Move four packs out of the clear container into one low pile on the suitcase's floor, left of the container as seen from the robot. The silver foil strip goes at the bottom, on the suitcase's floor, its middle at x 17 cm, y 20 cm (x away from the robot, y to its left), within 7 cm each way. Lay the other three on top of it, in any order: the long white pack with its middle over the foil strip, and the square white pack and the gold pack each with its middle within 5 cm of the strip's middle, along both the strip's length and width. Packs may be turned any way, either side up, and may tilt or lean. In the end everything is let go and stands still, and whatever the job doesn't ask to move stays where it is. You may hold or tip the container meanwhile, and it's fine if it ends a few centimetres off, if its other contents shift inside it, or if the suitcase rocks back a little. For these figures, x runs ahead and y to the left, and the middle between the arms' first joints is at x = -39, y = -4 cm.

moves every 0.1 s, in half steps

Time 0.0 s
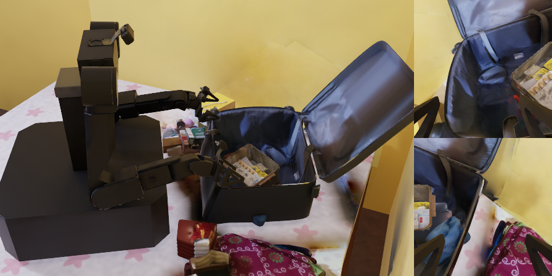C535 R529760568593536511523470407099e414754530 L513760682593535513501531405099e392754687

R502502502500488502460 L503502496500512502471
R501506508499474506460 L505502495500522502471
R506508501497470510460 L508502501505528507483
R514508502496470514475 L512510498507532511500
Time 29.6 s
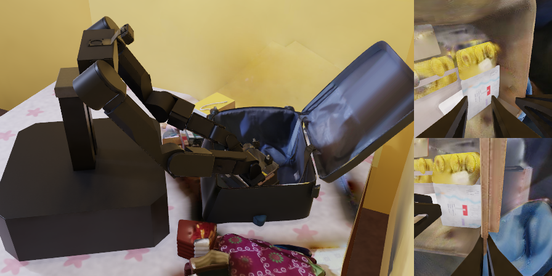C535 R548807606520594529558512419004e475737554 L547808624554575462519445419028e454741668

L503504521
L503504521
L504504517
L505502511
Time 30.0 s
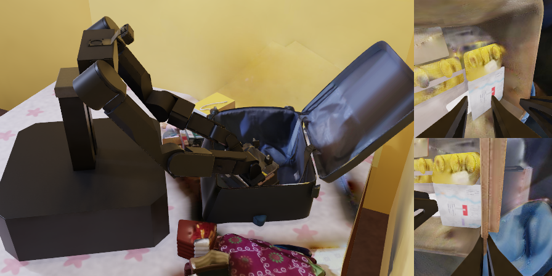C535 R548807606520594529558512419004e475737554 L547808627554576463520446419028e455741669

L503500505
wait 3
L488504498
L477506495
L471512488
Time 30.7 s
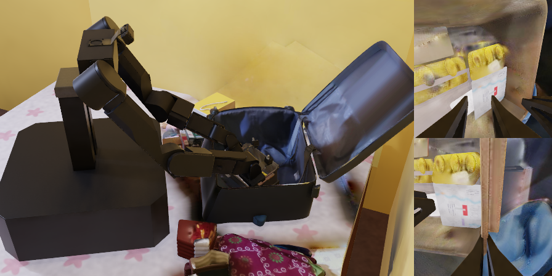C535 R548807606520594529558512419004e475737554 L546809627554576463522446419028e454742670

L469516479
L480512481
L492506483
L498504486
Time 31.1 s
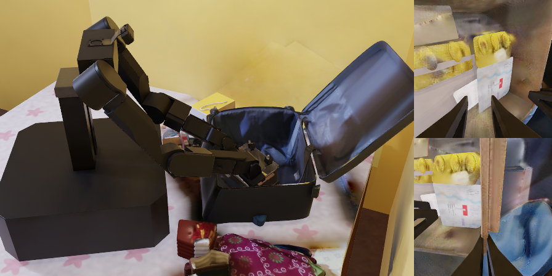C535 R548807606520594529558512419004e475737554 L543812627554576464522445419028e451744669

L497508490
L501508494e516490502
L506502499e520486505
L511496506504504503500
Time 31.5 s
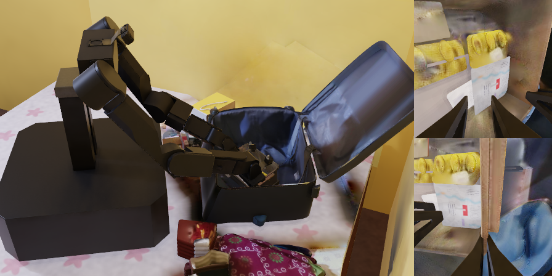C535 R548807606520594529558512419004e475737554 L544812625554575462521444420028e453742670

L514496518
L516494518
L514494516
L507492509
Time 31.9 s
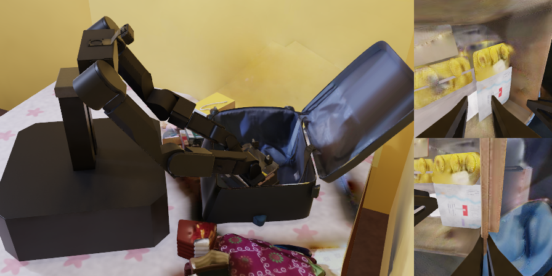C535 R548807606520594529558512419004e475737554 L547810628553576463521445419028e456740671

L500486502
L487488490
L485488480498504498500
L475498474498506502500
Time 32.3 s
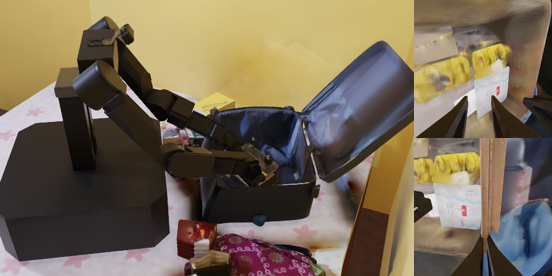C535 R548807606520594529558512419004e475737554 L546809628553576463522445419028e454741672

L479504479
L485502480
L484504482500504500500
L485506480500506502500e498500502
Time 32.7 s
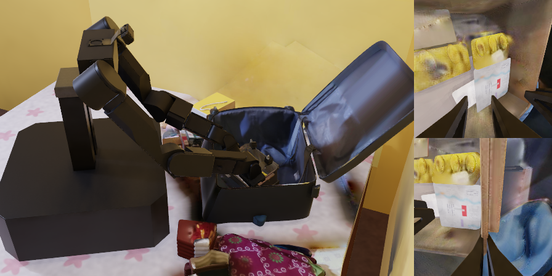C535 R548807606520594529558512419004e475737554 L543810626551577462523445419028e453742671

L485504478e500500502
L490502486
L495500493
L499496494
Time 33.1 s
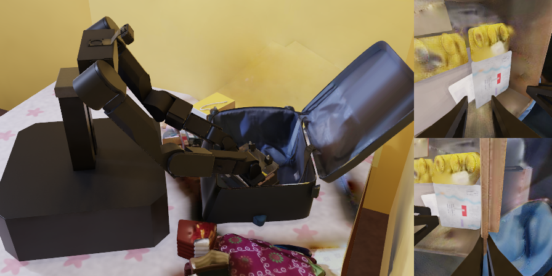C535 R548807606520594529558512419004e475737554 L541811625550578462522446419028e453742671

L497496492
L497496492
L497496492
L497498493
L496500497
